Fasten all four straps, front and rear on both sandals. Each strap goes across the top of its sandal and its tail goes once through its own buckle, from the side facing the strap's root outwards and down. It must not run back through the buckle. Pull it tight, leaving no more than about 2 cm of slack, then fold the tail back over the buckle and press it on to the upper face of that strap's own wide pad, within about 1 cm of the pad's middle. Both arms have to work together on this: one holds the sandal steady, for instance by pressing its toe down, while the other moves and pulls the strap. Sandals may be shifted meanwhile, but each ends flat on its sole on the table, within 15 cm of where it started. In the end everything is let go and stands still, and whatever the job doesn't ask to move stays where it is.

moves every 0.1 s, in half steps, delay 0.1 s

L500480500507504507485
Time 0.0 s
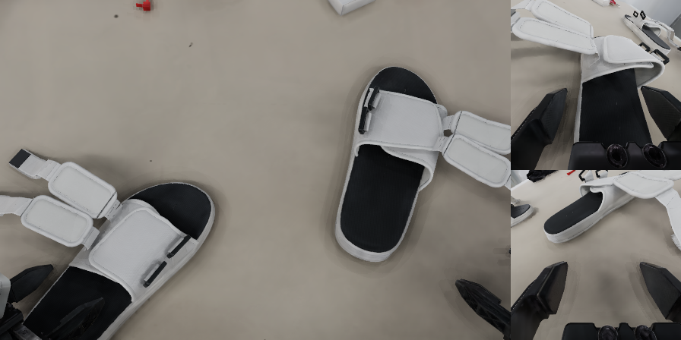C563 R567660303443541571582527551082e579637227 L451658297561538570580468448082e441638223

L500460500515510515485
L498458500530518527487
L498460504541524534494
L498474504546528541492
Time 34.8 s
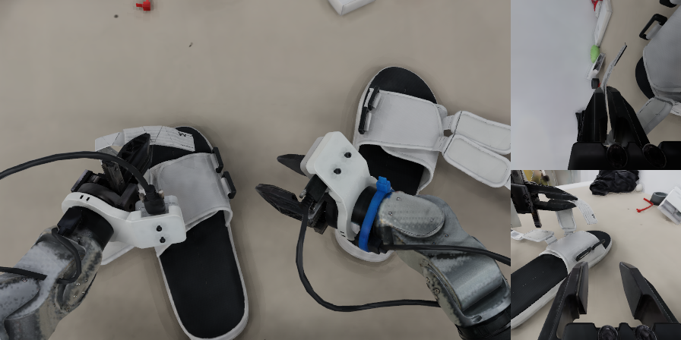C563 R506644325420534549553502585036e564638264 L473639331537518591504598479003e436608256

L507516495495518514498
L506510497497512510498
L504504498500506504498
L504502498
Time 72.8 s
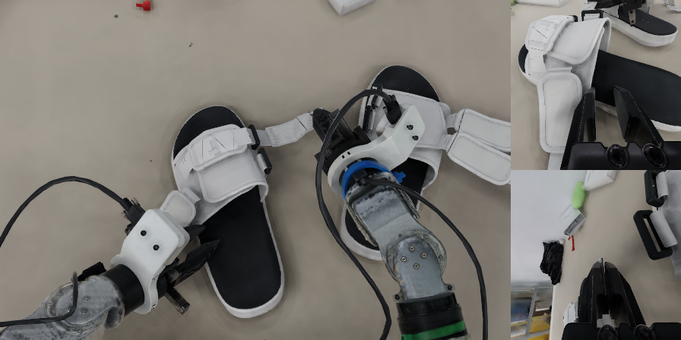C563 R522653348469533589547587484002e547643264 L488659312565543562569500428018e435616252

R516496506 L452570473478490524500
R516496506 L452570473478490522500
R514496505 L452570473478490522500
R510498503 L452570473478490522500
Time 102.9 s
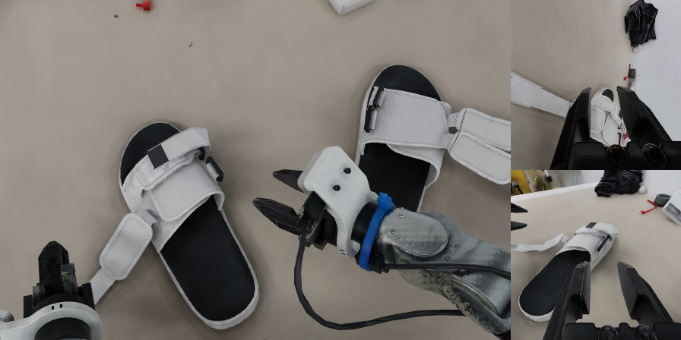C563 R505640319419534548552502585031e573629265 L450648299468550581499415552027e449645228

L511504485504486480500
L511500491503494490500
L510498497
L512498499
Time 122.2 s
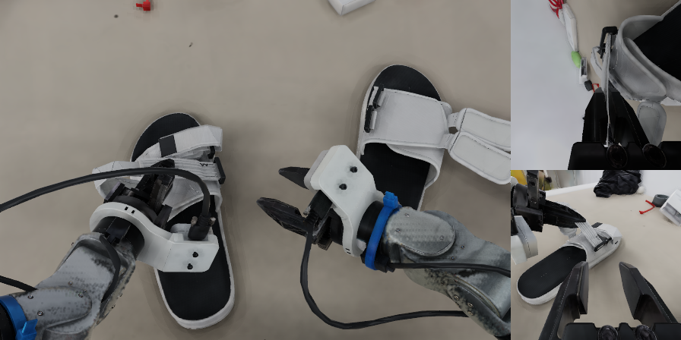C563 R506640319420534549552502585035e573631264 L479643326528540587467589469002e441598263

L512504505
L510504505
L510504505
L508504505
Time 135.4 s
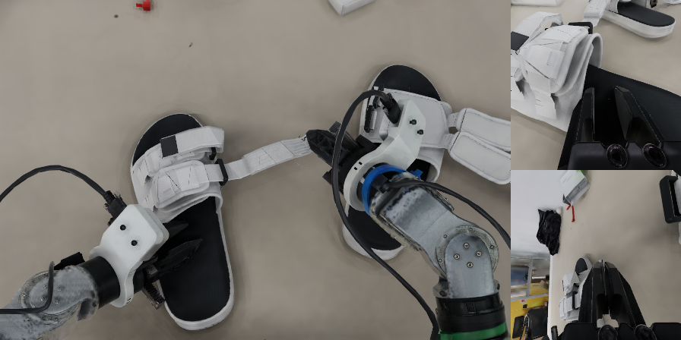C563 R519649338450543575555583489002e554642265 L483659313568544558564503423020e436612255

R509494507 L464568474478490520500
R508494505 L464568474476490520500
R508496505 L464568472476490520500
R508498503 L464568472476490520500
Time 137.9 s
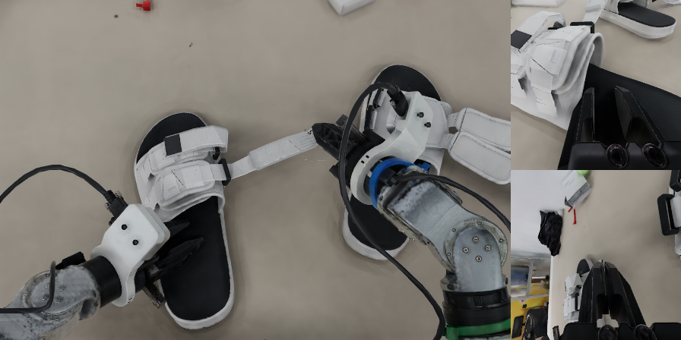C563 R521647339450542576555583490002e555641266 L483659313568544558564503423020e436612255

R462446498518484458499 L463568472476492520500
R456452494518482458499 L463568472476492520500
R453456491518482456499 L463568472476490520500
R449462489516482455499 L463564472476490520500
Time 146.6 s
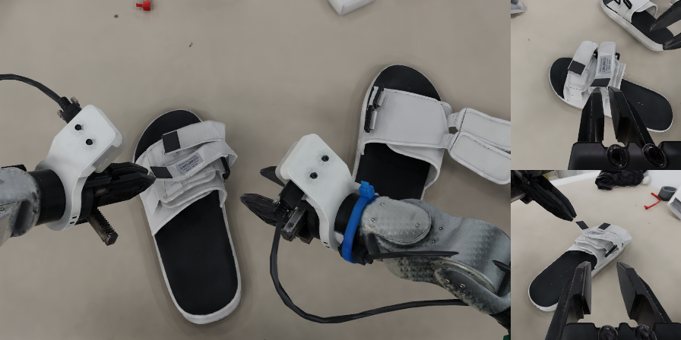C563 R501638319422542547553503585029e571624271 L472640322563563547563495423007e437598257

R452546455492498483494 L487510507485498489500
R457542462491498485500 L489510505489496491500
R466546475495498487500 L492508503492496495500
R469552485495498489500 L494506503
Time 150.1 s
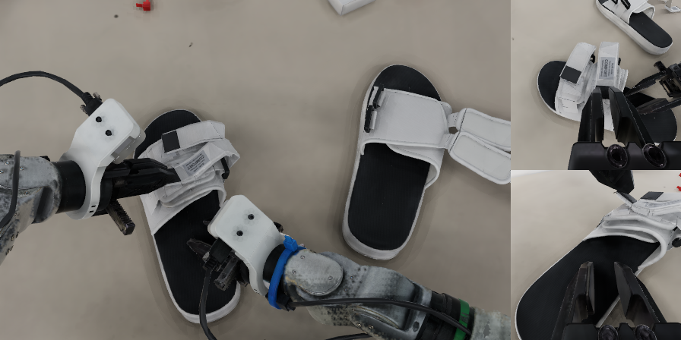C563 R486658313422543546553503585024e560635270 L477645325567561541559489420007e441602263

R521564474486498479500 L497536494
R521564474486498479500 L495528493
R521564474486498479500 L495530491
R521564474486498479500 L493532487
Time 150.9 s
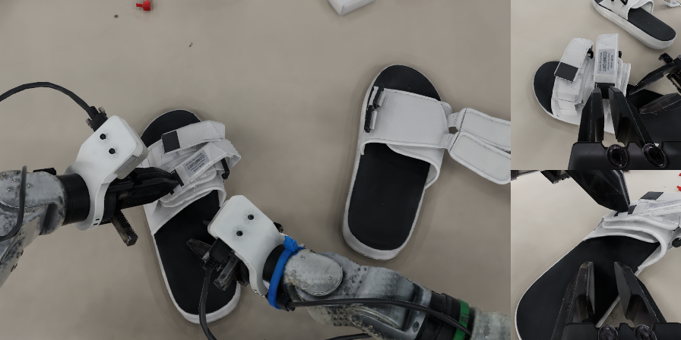C563 R486658313423543546553503585024e560635270 L477649325570557543557493418007e440605262

R521564474486498479500 L490548481491500507500
R521564474486498479500 L490548481489498507500
R521564474486498479500 L490548479487498509500
R521564474486498479500 L490550479485498509500
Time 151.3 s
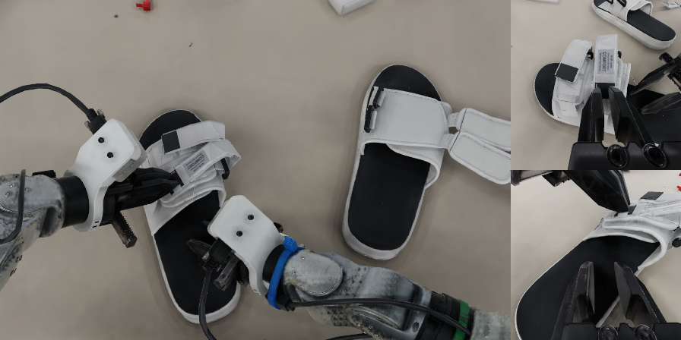C563 R486658313423543547553503585024e560635270 L477649325570555544556495417007e440606262

R520564476486498479500 L490550479485498509500
R521564474486498479500 L490548479485498509500
R521564474486498479500 L490550479485498509500
R521564474486498479500 L490550479485498509500
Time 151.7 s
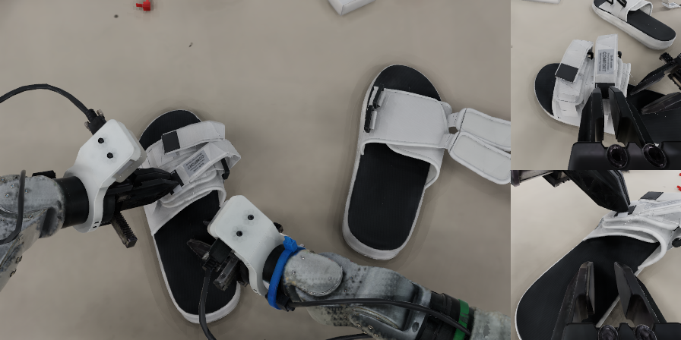C563 R486658313423543547553503585024e560635270 L477649325571555545556495417007e440606262

R521564474486498479500 L490548479485498509500
R521564474486498479500 L490548479485498511500
R521564474486498479500 L490548479485498511500
R521564474486498479500 L490550479485498511500
R521564474486498479500 L490548481485498509500
R521564474486498479500 L490548481485498509500
R521564474486498479500 L490548479485498509500
R521564474486498479500 L491526485485498509500
R521564474486498479500 L495504489485498509500
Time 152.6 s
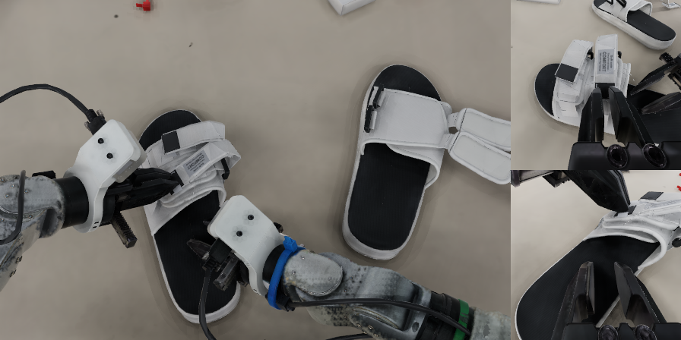C563 R486658313423543547553503585024e560635270 L477649325570555544556495417007e440606262

R523564474486498479500 L487488491485498509500
R523564474486498479500 L483470492489498505500
R523564474486498479500 L475454492
R523564474486498479500 L467452489
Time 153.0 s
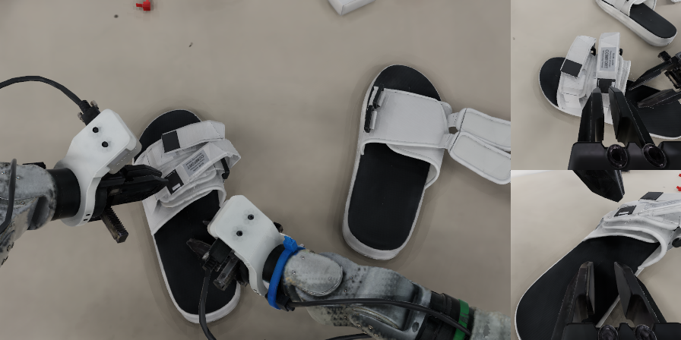C563 R486658313423543547553503585024e560635270 L474645324566562542558493419007e440602262

R521564474486498479500 L477472490
R523564474486498479500 L493490493
R523564474486498479500
R521564474486498479500
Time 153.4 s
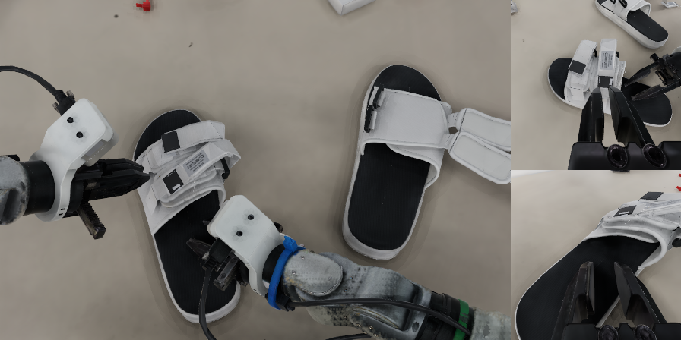C563 R486658313423543547553503585024e560635270 L471641323567562541558492419007e439600260

R521564474486498479500
R523564474486498479500
R523564474486498479500
R521564474486498479500
R523564474486498479500
R523564474486498479500 L501506530502492502500
R521564474486498479500 L504510561506484505500
R521564474486498479500 L503510577507480507500
R523564474486498479500 L500508580509478507500
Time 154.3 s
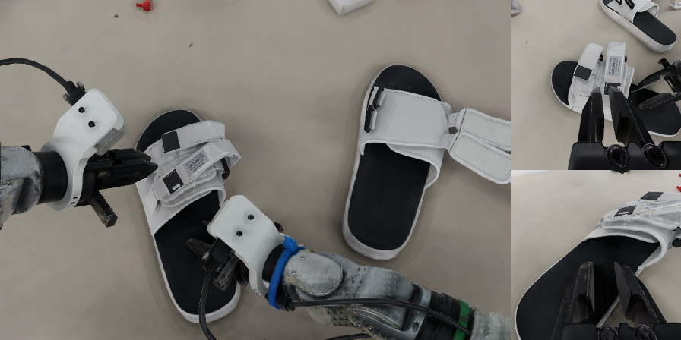C563 R486658313423543547553503585024e560635270 L473642328564562544561493421007e442601264

R523564474486498479500 L501510576509478507500
R521564474486498479500 L498510564508480505500
R521564474486498479500 L496518546506486505500
R523564474486498479500 L495524530504492502500
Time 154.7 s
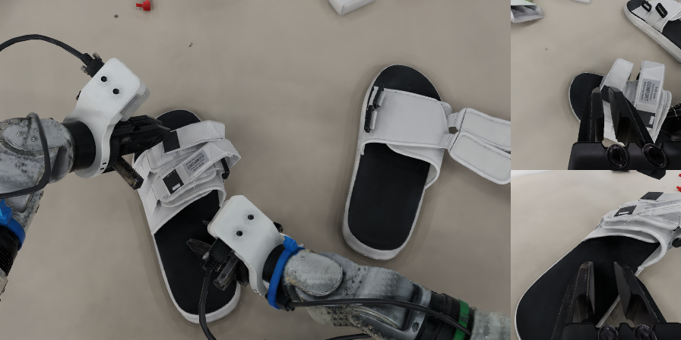C563 R486658313423543547553503585024e560635270 L475645340558562553569498428007e449605271

R523564474486498479500 L496522518
R521564474486498479500 L495518508
R523564474486498479500 L498516500
R523564474486498479500 L501512494
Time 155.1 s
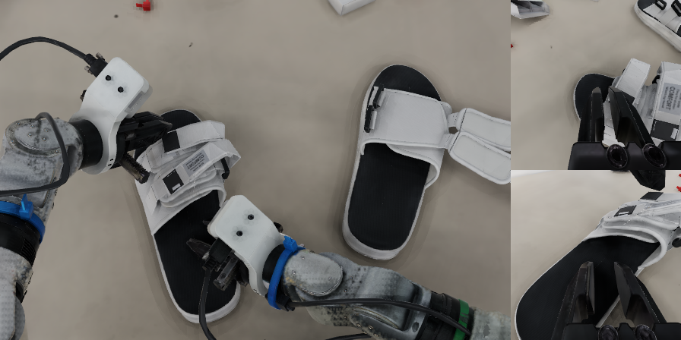C563 R486658313423543547553503585024e560635270 L474648342556561556571498430007e452608273

R521564474486498479500 L505506488
R523564474486498479500 L503502486
R523564474486498479500 L506502482
R523564474486498479500 L508502485
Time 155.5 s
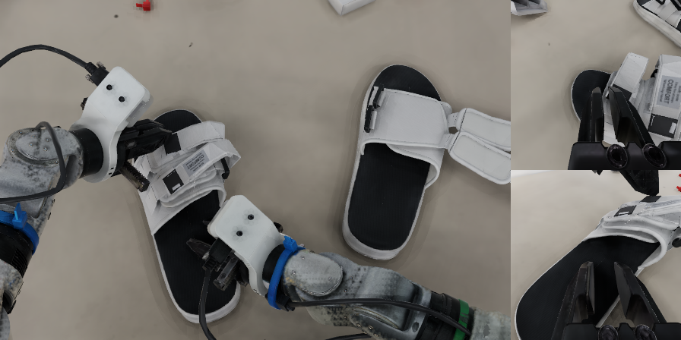C563 R486658313423543547553503585024e560635270 L474649340556562556571500430007e450608271

R521564474486498479500 L508502485
R523564474486498479500 L505502490
R523564474486498479500 L505502494
R521564474486498479500
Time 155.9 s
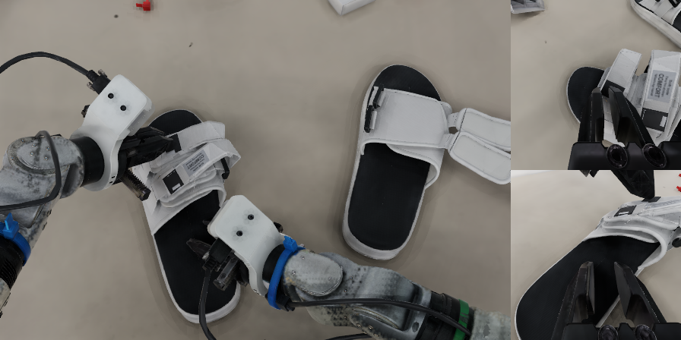C563 R486658313423543547553503585024e560635270 L475649338555562556571500430007e447607269

R521564474486498479500
R523564474486498479500
R523564474486498479500
R523564474486498479500
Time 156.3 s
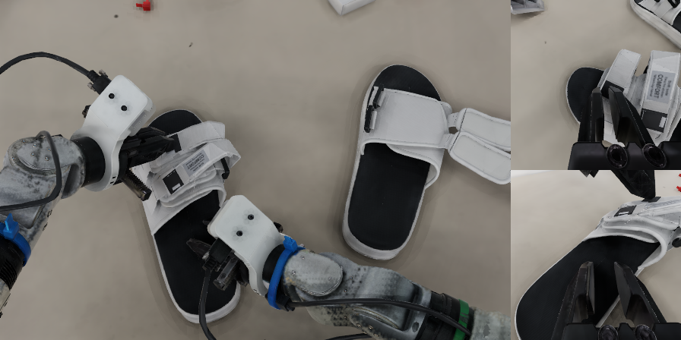C563 R486658313423543547553503585024e560635270 L475649338556562556571500430007e447607269

R521564474486498479500
R523564474486498479500
R523564474486498479500
R523564474486498479500
R521564474486498479500
R521564474486498479500
R523564474486498479500
R523564474486498479500
R521564474486498479500 L503504494
R523564474486498479500 L503508490
R523564474486498479500 L503518486
R521564474486498479500 L501528486
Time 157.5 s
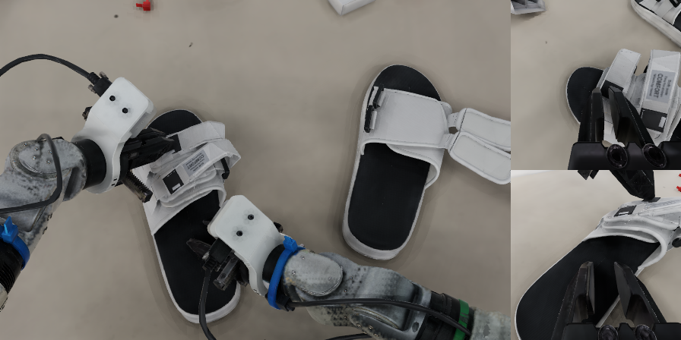C563 R486658313423543547553503585024e560635270 L475649338555561557572501430007e447607269

R523564474486498479500 L500534484
R523564474486498479500 L500538482494500501500
R521564474486498479500 L500542480492500503500
R521564474486498479500 L500542480490500503500
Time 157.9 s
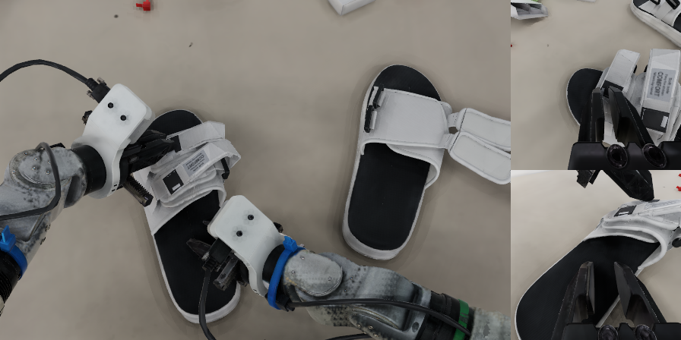C563 R486658313423543547553503585024e560635270 L475650338556558560572503430007e446608268

R523564474486498479500 L500546478488502503500
R523564474486498479500 L501550474488502503500
R521564474486498479500 L499556474485500505500
R523564474486498479500 L501554474485502505500
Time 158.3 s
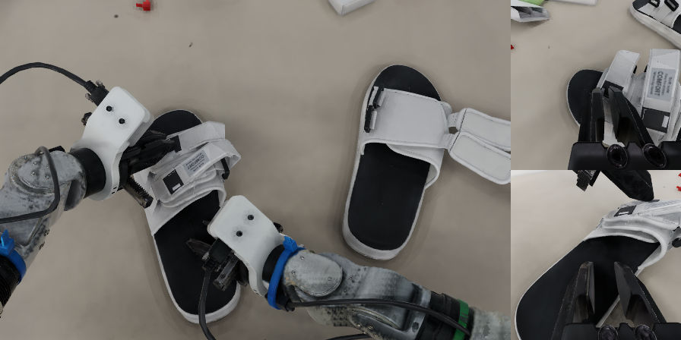C563 R486658313423543547553503585024e560635270 L475650338556555561572504431007e445609267

R523564474486498479500 L499556472483502504500
R521564474486498479500 L497556472483500506500
R521564474486498479500 L497556474483500506500
R523564474486498479500 L499556472481502506500
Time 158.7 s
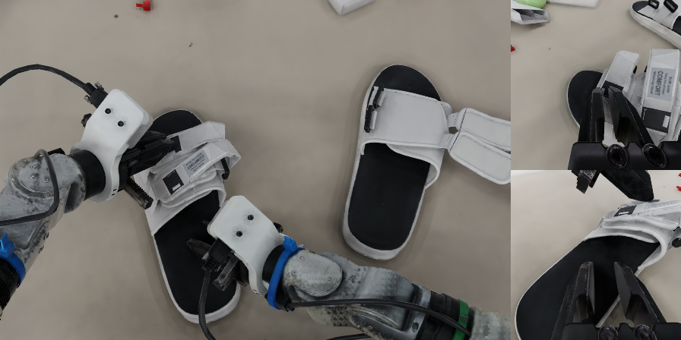C563 R486658313423543547553503585024e560635270 L475650338557554562572504431007e445609267

R521564474486498479500 L497556472481502506500
R521564474486498479500 L497556474481500506500
R523564474486498479500 L497556472481500506500
R523564474486498479500 L497556472481500506500
R521564474486498479500 L499556472481502506500
R523564474486498479500 L499556472481502506500
R523564474486498479500 L497556474481500508500
R521564474486498479500 L497556474481500508500
R521564474486498479500 L498538478481500508500
R523564474486498479500 L500520482481502506500
R523564474486498479500 L498506478482502504500
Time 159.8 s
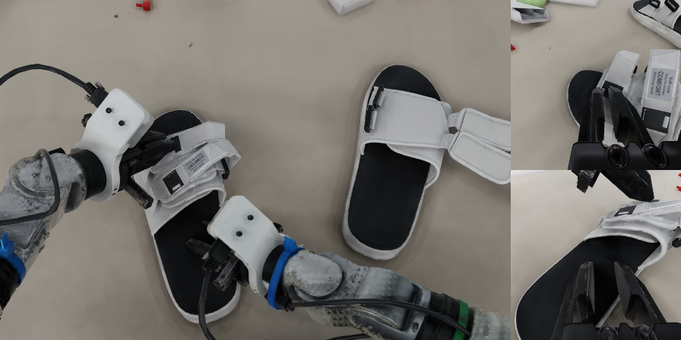C563 R486658313423543547553503585024e560635270 L475650338556556562572504431007e445609267

R523564474486498479500 L494492475486502503500
R523564474486498479500 L492478477490502501500
R523564474486498479500 L493464485
R523564474486498479500 L488450483
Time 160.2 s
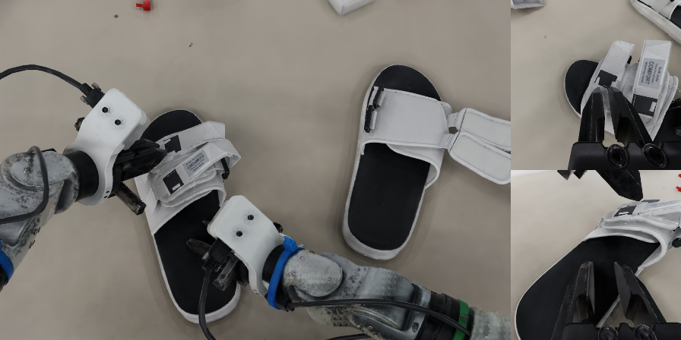C563 R486658313423543547553503585024e560635270 L473649334554562556572501430006e443605266

R523564474486498479500 L480448474
R523564474486498479500 L488464481
R523564474486498479500 L503482492
R523564474486498479500 L508490501
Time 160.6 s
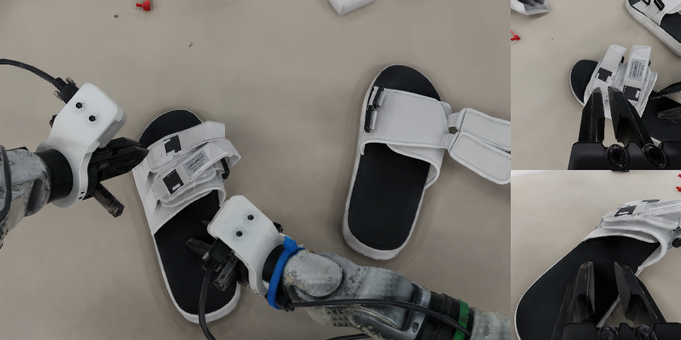C563 R486658313423543547553503585024e560635270 L470642331554563556572500430006e440600262

R523564474486498479500 L504490502
R523564474486498479500 L504490504
R523564474486498479500 L502488504
R521564474486498479500 L500492504
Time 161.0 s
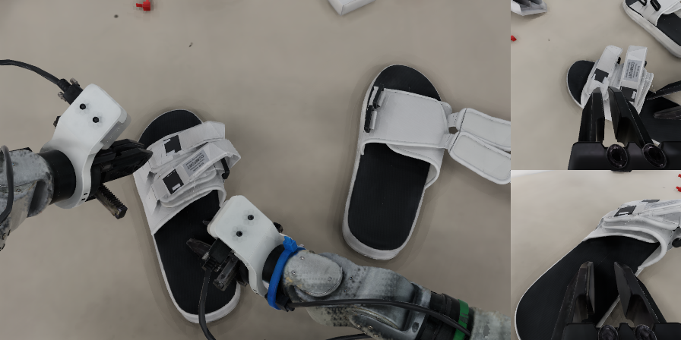C563 R486658313423543547553503585024e560635270 L471642330555563555571500430006e440600262

R523564474486498479500 L500494502
R523564474486498479500 L500496502
R523564474486498479500
R523564474486498479500
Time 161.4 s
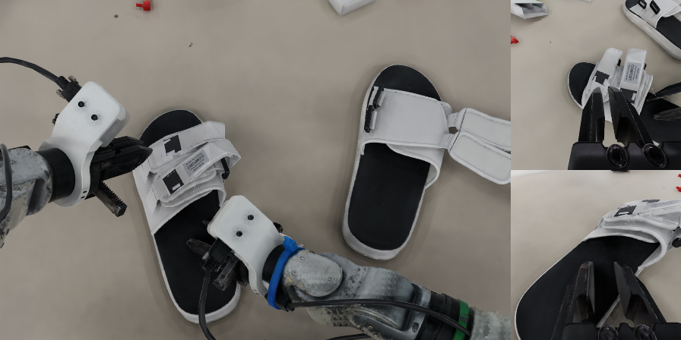C563 R486658313423543547553503585024e560635270 L471641331555562556571500430006e440600262

R523564474486498479500
R520536476486500481500
R520506480486502481500
R542484484489512485500 L499500494504498502500
R555460491498524496500 L499500488508496503500
R568444499507536507500 L505502470516494506505
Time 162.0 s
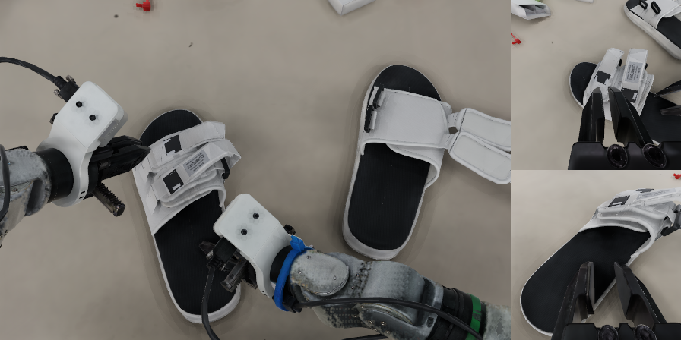C563 R491657312430551549558502581024e563633270 L470641330554561558572502431006e439600260

R570436501511540513500 L508504457523490508505
R592446507511550511500 L514504441532488517512
R606454510513556511500 L521502432540490526510
R617464513513562507506e536516439 L523504424545490536510
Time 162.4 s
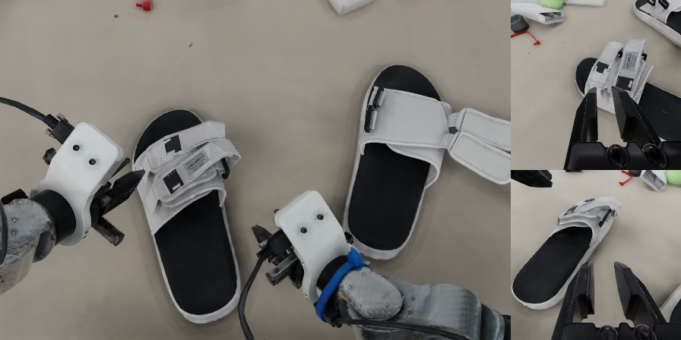C563 R508649313445545570579501561024e571634263 L468640323543555572578518440017e434599252

R621472518512564505506e528514442 L524510418546488543506
R625478520510564501506 L525520428542490546508
R627486518508564497500 L524528440537492550506
R619498520507562495500 L517550466528494543500
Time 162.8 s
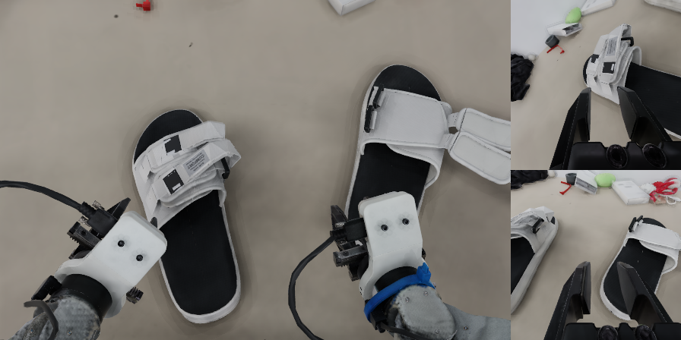C563 R531645316477540589597500525031e576636253 L471642311522542588574552457029e432600247

R611508521505558492500 L514568483521494536500
R594536529503546490500 L503550492512496521500
R577558534501536490500 L494524495505498513500
R544546522501520492500 L495508493
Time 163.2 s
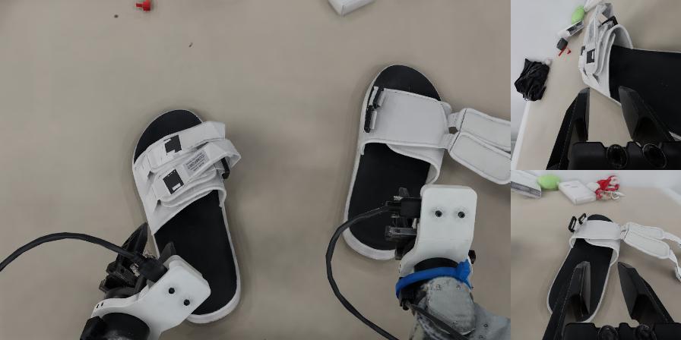C563 R550648321509538592600497491032e577637249 L474650308512535593564569466030e435609253

R517526508499508494500 L501508492
R500512498 L503508490
R494510495 L503508490
R494508495 L505506492
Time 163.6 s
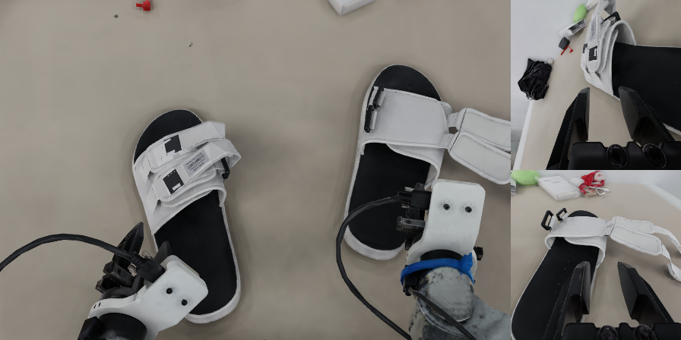C563 R554651323517538591599495484032e576638249 L473650308511534593563570467030e435609253

R494506495 L505504494
R496506498 L502502496
R496504498 L502502496
hold
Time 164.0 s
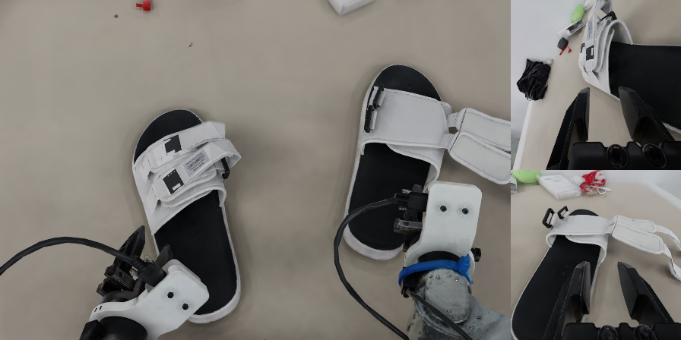C563 R554652323516538591599494485032e576638249 L474651308512535593563570466030e434609253

hold
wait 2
R506508517 L502508518
R511514529 L505514531
R515514532 L501514534
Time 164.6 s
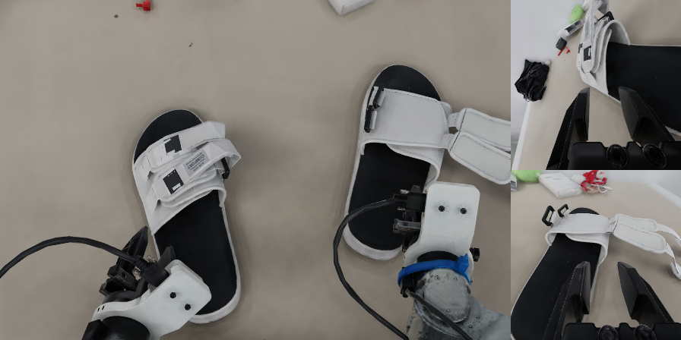C563 R554653323516538591599494485032e576639249 L474652308512536593563570465030e435609254

R511510529 L499508532
R509508527 L499506528
R508506525 L499506526
R508506521 L498506522
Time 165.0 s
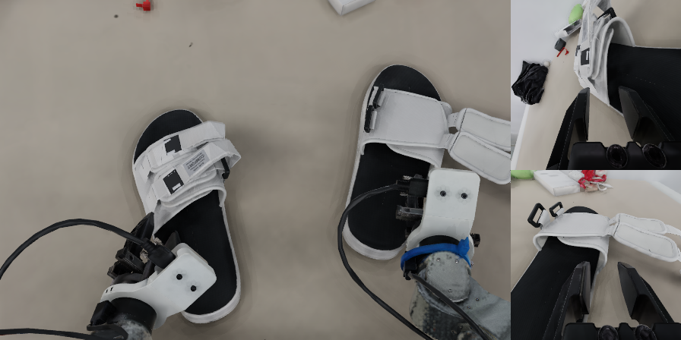C563 R556656328516539591599494485032e574639251 L475654313512535593563570466030e437612257

R504504520 L498508520
R504502520 L496510516
R504500520 L496510516
R505500513 L497510510
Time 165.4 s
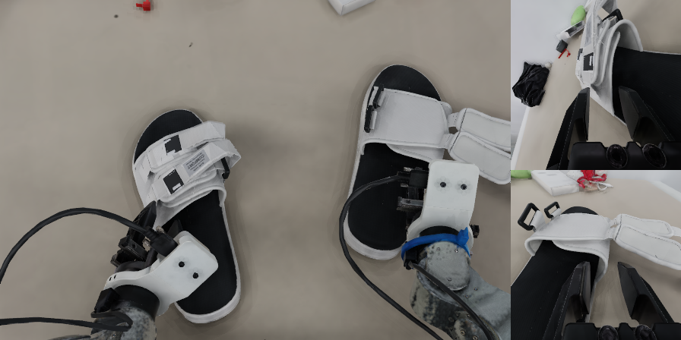C563 R557657331516538591599494485032e573639253 L475654316512533594563570467030e438613258

R503502508500502500489 L497510508496500502489
R501502508500502500489 L495510506496500502489
R503502506500502500483 L498512502496500502483
R504500504500502500489 L496514498496498504486
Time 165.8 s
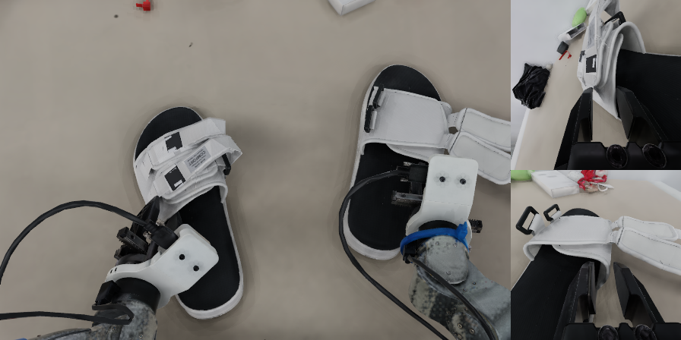C563 R556657333516538591599495485019e573639254 L476653318513532594564570467021e438613259

R504500502500500500495 L496514498496498504491
L498508500
L498508500
R504500500 L498506500
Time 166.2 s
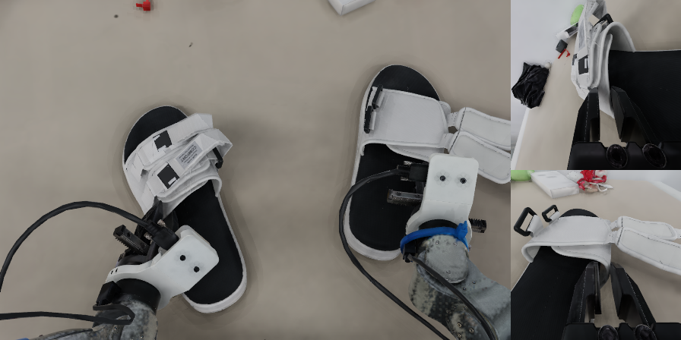C563 R557657333516538591599495485013e573639254 L475655318512533594563570467012e438613259

R504500500498502498488 L498506500496500500488
R504500500498502498488 L498506498498500500488
R500502500498500500493 L498504500498500500488
R500502500500500500493 L496504500
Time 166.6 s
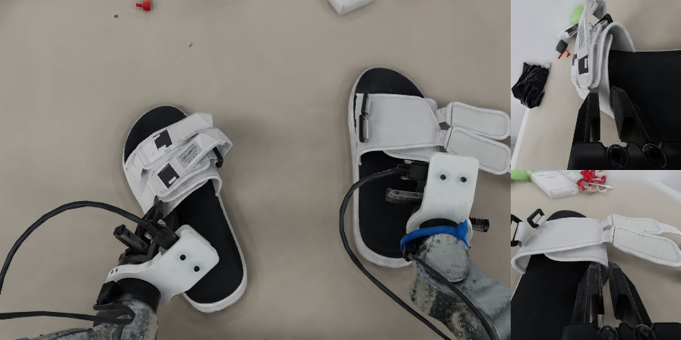C563 R557657333516538591599494485008e573639254 L475655318512533594563570467012e438613259

R500502500500500500493 L496506500
L498504500
L498504498
L498504498
